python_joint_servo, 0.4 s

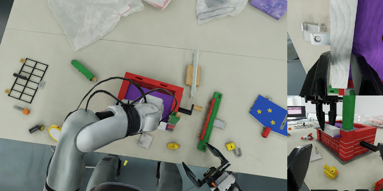R joints 23 -26 -13 -5 42 -26 71, 175 -164 97, 64 76 13, 76 -65 2, 82. L joints -133 16 -122 8 94 -43 41, 249 -15 89, -3 -1 -100, 99 -12 -3, 22. Camera 141 -16 837, 24 4 -97, 17 -98 0
right.servo_j([0.404, -0.451, -0.219, -0.079, 0.735, -0.455, 1.236])
right.gripper.move(0.082)
left.servo_j([-2.328, 0.283, -2.137, 0.144, 1.639, -0.755, 0.721])
left.gripper.move(0.022)

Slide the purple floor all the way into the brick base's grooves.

right.gripper.move(0.083)
left.servo_j([-2.327, 0.285, -2.136, 0.144, 1.642, -0.756, 0.719])
left.gripper.move(0.035)
